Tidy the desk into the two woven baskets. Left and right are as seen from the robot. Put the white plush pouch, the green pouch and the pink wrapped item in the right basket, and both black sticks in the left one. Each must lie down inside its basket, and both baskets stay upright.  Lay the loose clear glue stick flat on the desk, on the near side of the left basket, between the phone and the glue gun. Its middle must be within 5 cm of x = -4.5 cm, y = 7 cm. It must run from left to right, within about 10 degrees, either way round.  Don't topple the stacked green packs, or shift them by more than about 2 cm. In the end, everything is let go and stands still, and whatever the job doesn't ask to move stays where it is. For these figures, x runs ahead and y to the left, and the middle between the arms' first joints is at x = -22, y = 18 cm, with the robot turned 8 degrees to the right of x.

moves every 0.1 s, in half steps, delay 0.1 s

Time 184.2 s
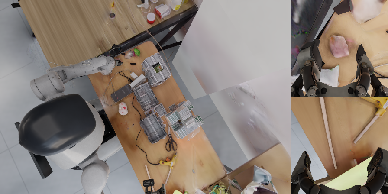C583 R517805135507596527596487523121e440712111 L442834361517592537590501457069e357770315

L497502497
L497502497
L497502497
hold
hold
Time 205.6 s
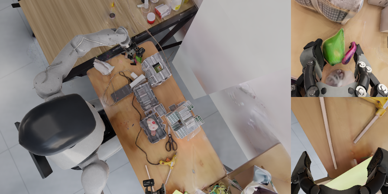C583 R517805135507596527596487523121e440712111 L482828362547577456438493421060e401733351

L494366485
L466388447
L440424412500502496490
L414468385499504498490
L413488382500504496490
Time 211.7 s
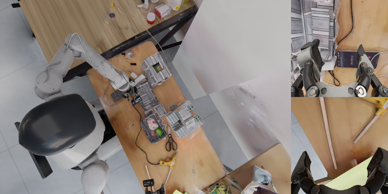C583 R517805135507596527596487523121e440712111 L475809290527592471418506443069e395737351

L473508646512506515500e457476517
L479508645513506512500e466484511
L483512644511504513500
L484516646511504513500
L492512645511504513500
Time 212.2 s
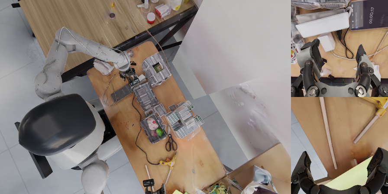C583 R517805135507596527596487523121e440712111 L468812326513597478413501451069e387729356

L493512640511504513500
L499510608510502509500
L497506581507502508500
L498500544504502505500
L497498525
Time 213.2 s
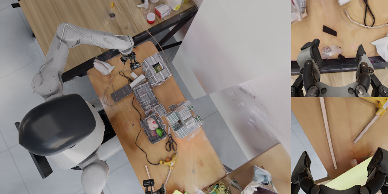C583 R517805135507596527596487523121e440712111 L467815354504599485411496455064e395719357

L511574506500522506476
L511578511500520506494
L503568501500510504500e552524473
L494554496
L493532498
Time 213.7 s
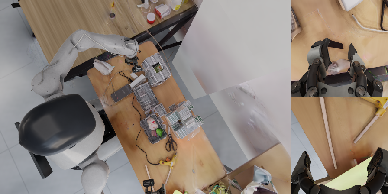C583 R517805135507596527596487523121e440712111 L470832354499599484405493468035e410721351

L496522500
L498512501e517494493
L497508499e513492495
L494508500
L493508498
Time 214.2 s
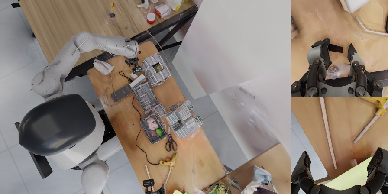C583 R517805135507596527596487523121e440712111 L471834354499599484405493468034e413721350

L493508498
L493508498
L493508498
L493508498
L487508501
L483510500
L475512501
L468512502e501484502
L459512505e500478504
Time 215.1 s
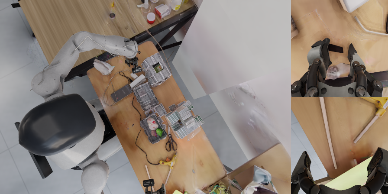C583 R517805135507596527596487523121e440712111 L470834354501599483405495468034e411721351

L451512506503504507500
L449512507502502506500
L449512507
L447512508500500506500
L449512507500500506500e493484505
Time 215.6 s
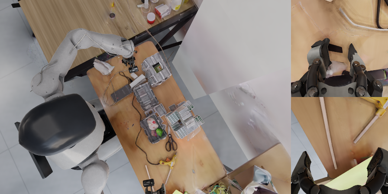C583 R517805135507596527596487523121e440712111 L464834355501599484405496469035e409716353

L449512507500500506500e495482504
L445512507503502507500
L446512506500502506500
L446512506500502506500
L458512503
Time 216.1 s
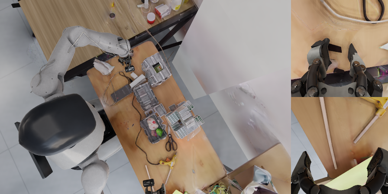C583 R517805135507596527596487523121e440712111 L457834356501599484405495469035e406713354

L470512501500500506500
L477496501500488504500
L479480502501476502500
L490476502499462496500e468474512
L511476500498452490500e468480511
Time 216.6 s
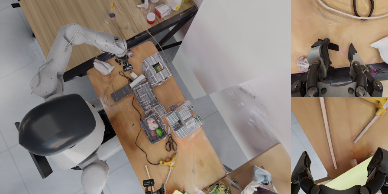C583 R517805135507596527596487523121e440712111 L453833356501599484410494457035e401711356

L505482502499448492500
L504484499496444491500
L506486498496444491500
L506486500498444490500
L506486498498444490500
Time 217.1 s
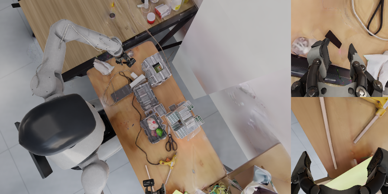C583 R517805135507596527596487523121e440712111 L455829357518598488442500419035e391708359

L505486496496444491500e451512506
L505488496496444491500e454516503
L504492494496444491500
L502494493495456493500
L500494494496468495500
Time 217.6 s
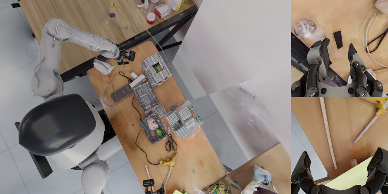C583 R517805135507596527596487523121e440712111 L457825357530595499489502401035e382710360

L499498498499484498500
L498500494
hold
hold
hold
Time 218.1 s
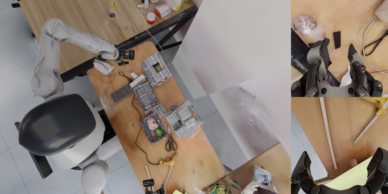C583 R517805135507596527596487523121e440712111 L457825356532595501500502400035e381711360

hold
L492522501498492511508
L486544501499486524508
L496548500500492517505
L508544499
L503532501
L499520498
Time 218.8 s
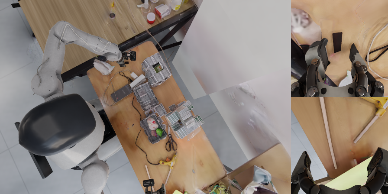C583 R517805135507596527596487523121e440712111 L456834357521598503506502400042e388714359

L502510499
L501506497
L497506497
L497506497
L497506497
L497506497
L497506497
L497506497
L497502497498500501460
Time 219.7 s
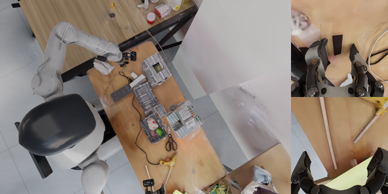C583 R517805135507596527596487523121e440712111 L457835357522598503506501400042e389715358

L497500497498500501460
L496502501501500502470
L496502501501500502486
L496502501500500500486
L496502501500500500486
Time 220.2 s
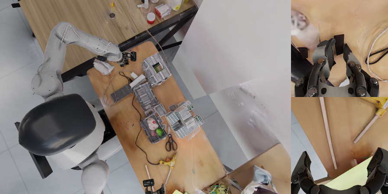C583 R517805135507596527596487523121e440712111 L457835356522598502506501400015e389715359

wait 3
L498470501
L498440501
L514396497501502497490
L520370492501506497490
L541370462502520493490e462466502
L555382438502534493490e487476501
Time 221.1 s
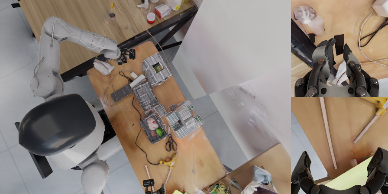C583 R517805135507596527596487523121e440712111 L456816354519598502502501400015e383707360

L566412405499546496490
L576434397500552496490
L577464384501558497490
L577482384501558497490
L575510385499558498490e600530476
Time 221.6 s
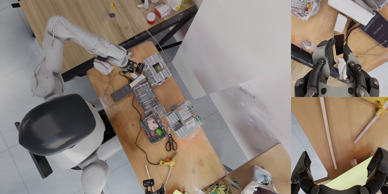C583 R517805135507596527596487523121e440712111 L471800330519598493459501409015e393703358

L572532388499556498490e601546467
L563556387498550501490
L563564392498550501490
L554576408500544500490
L547586424500536500490e570570438
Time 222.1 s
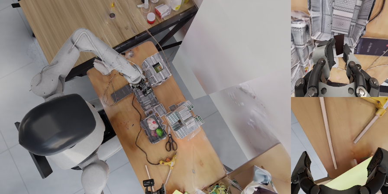C583 R517805135507596527596487523121e440712111 L488811303514598484421501439015e418712348

L523584455498520501490e538570455
L509578479
L503556497
L500538496
L502516495
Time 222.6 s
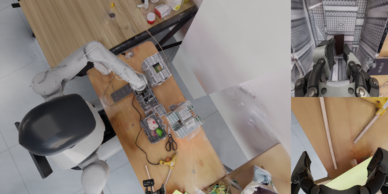C583 R517805135507596527596487523121e440712111 L493829296512598482414501449015e427725338

L500504496
L505498496
L505498496
L503498497
L503498497
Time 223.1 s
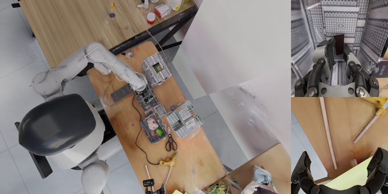C583 R517805135507596527596487523121e440712111 L493831296511598482414501449015e427726338

L503498497
L503498497
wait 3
L500500500500500500518
L500500500500500500518
L500500500500500500514
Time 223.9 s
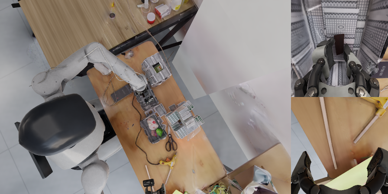C583 R517805135507596527596487523121e440712111 L493831295512598482414501449022e427726338

hold
hold
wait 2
L498468501
L494438502500498500500
L475410525499484498500
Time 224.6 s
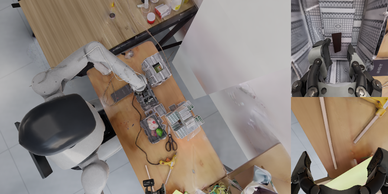C583 R517805135507596527596487523121e440712111 L492827295511598482414500449031e425724340

L448400542500470500500
L418416560501460502500
L403434566498454501500e374482568
L394452576497448503500e357496558
L395460577495446504500
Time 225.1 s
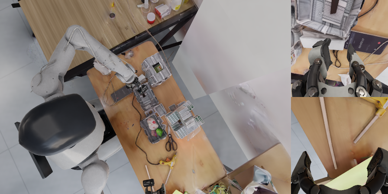C583 R517805135507596527596487523121e440712111 L474808308516598486436499423031e404714354

L410474593496442506500
L423484610498438505500
L445498624499438503500
L458510630497438503500e421506496
L471524636498438505500e448514494
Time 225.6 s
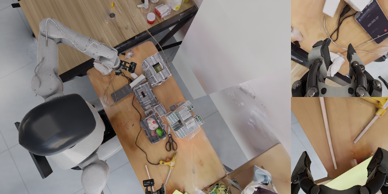C583 R517805135507596527596487523121e440712111 L455804334518598492484494401031e376712359

L478534635498440505500
L491538630500446504500
L496538626500448504500
L499530597499460503500
L500524571499472503500
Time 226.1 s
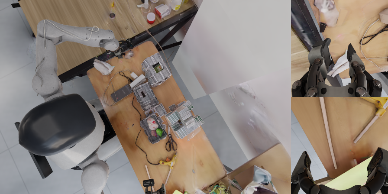C583 R517805135507596527596487523121e440712111 L452812366517599498533493406031e371715359

L500512534499486503500
L500504511
hold
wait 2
L502528499500498500500
L506554500500494500500
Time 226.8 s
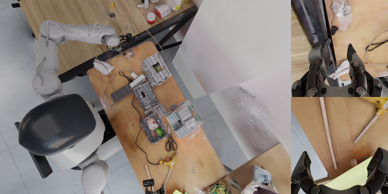C583 R517805135507596527596487523121e440712111 L453815373516599500542493409031e374717359

L505580496500492500500
L506590498500492500500
L501574497
L501550497
L502528499
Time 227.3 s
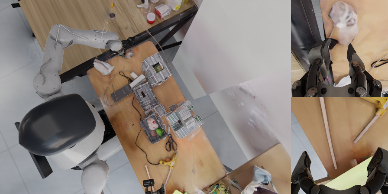C583 R517805135507596527596487523121e440712111 L455832373517599501546493412031e381724358

L497520499
L498510501
L497506499
L495506498
L495506498
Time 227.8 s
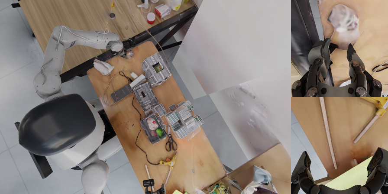C583 R517805135507596527596487523121e440712111 L456834373517598501546492412031e383726357

L495506498
L495506498
L495506498
L495506498
L491508493
L489510489
L486512482
L482514475
L478514470
L474514467498502505500
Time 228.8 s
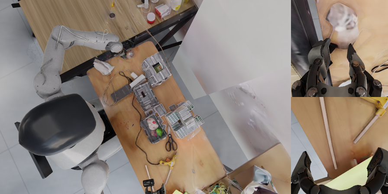C583 R517805135507596527596487523121e440712111 L456834371519598502547493412031e382725357

L472514466498502505500
L472514466498502505500
L471514469498502505500
L471514469
L471514469
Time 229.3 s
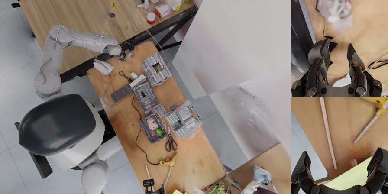C583 R517805135507596527596487523121e440712111 L453834366518598502547493412031e379725358

L471516469
L468516467
L467516466495502504500
L467516466496502506500
L465516466496500506500
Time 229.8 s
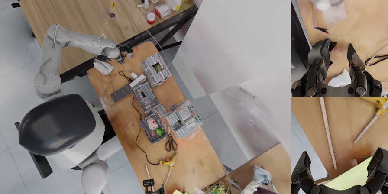C583 R517805135507596527596487523121e440712111 L451834361519598502546493412031e376724358

L470516473496502506500
L474516482498502505500
L477494490498512507500
L476474494499522509500
L486466514505538507500
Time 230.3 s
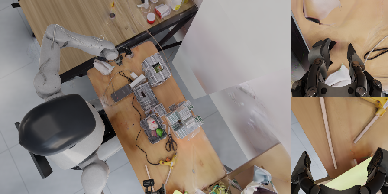C583 R517805135507596527596487523121e440712111 L447834358516599500541493409031e375723358

L500464528509552501500e490488502
L497470531510554503500e492492501
L496476529508554503500
L499480526508544503500
L499482524507530502500
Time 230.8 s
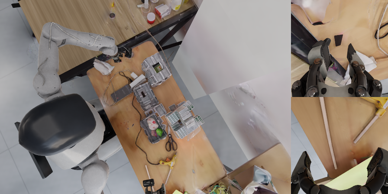C583 R517805135507596527596487523121e440712111 L445827363512599499495500400031e373720358

L499490513503516501500
L498496507
L500498504
hold
hold
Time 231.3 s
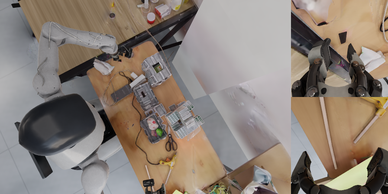C583 R517805135507596527596487523121e440712111 L445825365511599499485501401031e373719358

L495516493500482500512
L490534485500466500512
L490548480498478501508
L497550488
L499536496
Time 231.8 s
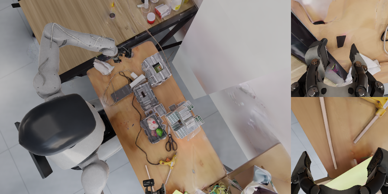C583 R517805135507596527596487523121e440712111 L445832363512599502500502400043e374721358

L497522497
L497510499
L497506499
hold
hold
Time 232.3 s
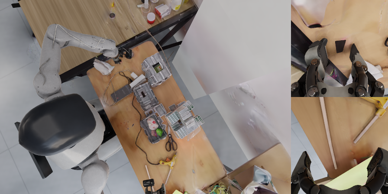C583 R517805135507596527596487523121e440712111 L445835363511599501501501400043e376723358

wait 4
L499502498500500500460
L499502498500500500460
L496502501501500502469
L496502501501500502485
L496502501501500502485
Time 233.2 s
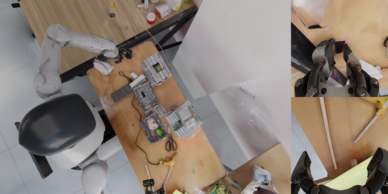C583 R517805135507596527596487523121e440712111 L445835363512599501501501400015e376723358

L496500501500500500485
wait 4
L500470489501502502490
L502438478500506500490
L523418433500520496490
L530416396500530496490
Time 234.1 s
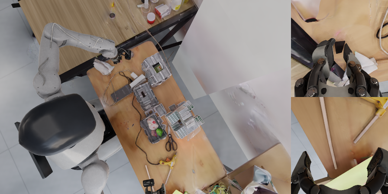C583 R517805135507596527596487523121e440712111 L443829359510600502497502400015e374721358

L535424364497538497490
L535430364499538496490
L545438362499540496490e542518498
L553444361499542496490e565526496
L572460367499544496490
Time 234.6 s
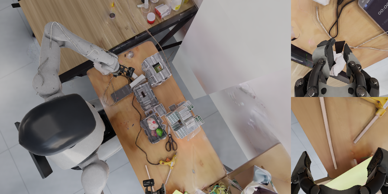C583 R517805135507596527596487523121e440712111 L451812327510600498465502406015e380720358

L588472373499548498490
L613488394499546496490
L624502406499544496490
L631514423499540498490
L636520432501538497490
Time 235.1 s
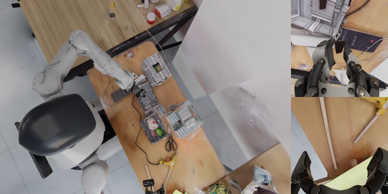C583 R517805135507596527596487523121e440712111 L475810299508599493431501428015e409726349

L631534440501534497490
L621544442499534498490
L577564466500520500490
L533578485
L505566496e502542467
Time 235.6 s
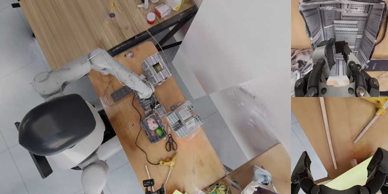C583 R517805135507596527596487523121e440712111 L502822287508599491414502448015e433732329

L500544494e496534480
L501518491
L502502493
L504496494
L504496494
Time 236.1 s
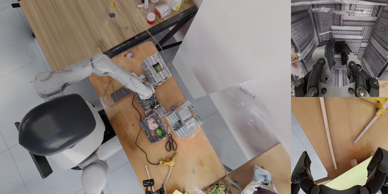C583 R517805135507596527596487523121e440712111 L501831287506599492414501448015e433738325

L504496494
L503496497
L503498497
L502498499
hold
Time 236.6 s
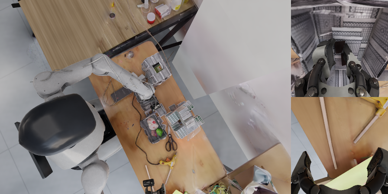C583 R517805135507596527596487523121e440712111 L502831287507599491414501448015e433738324

hold
hold
R494520490496498501460 L500498500500500500518
R490540480494496502460 L500498500500500500518
R486552475493494503460 L499464503499500498514
R486554475493494503460e505532502 L496432506
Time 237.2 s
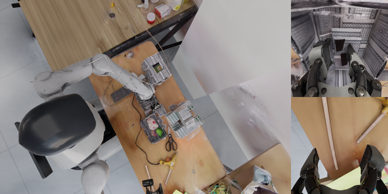C583 R516810133506597524596488525084e441713112 L501829286507599491414501449030e431737326

R486554475493494505460e503538501 L473406534495488493500
R492550480494496502472 L443398559490478491500
R494554479494496500488 L418416586487472490500
R490562480493496503500 L407434592484468487500
R494556490495496504500 L399448593484468487500e334488580
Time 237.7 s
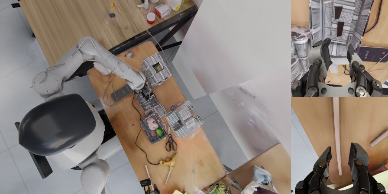C583 R513824126503598518595492531037e444719112 L489808299516598485424502435031e414729346

R501546504e515530505 L398452591485468489500e329486556
R504530505e504528505 L419464568486474492500
R504518505 L441472553489480494500
R503508501 L469486525494490496500
L487498510
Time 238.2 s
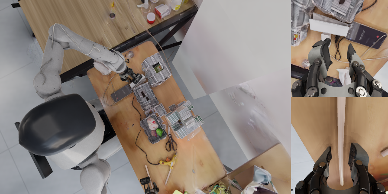C583 R513832126501599517595494532037e448723113 L470798317528594479441500419031e381724358

L498502494
L499504498
hold
hold
hold
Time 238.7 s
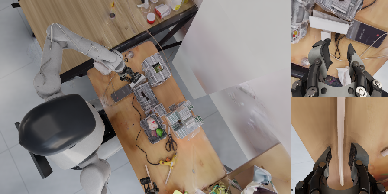C583 R513832126501599517595494532037e448723113 L469798318528594479442499419031e379723358

hold
R500500500499500498464
R500498500499500498464
R499494498499500498476
R499496498500500500492
R498498501500500500492
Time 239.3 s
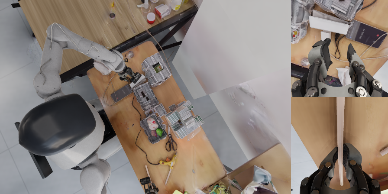C583 R513832126502599517594493532009e446723113 L469798318528594479442499419031e380723358

R498500501500500500492
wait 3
R494472513
R491442527
R488452567500494500492
R478478597500490500492
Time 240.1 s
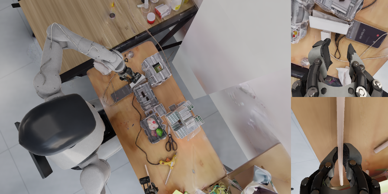C583 R511825130501599516594494532009e443722112 L469798318528594479442499419031e380723358

R470490621503488501492
R468494622503490501492
R462498618501488502492
R460498619501488502492
R459496621501488502492e548498503
